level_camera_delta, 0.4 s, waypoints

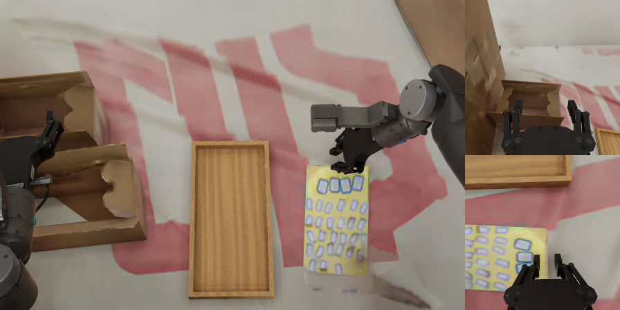R 197 1003 449, -41 91 5, 1 -5 100, 24. L -297 727 383, -14 30 94, 99 -4 16, 72. Camera 1034, 0 91 42, 100 0 0

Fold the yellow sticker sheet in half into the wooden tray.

R504524500500500500499
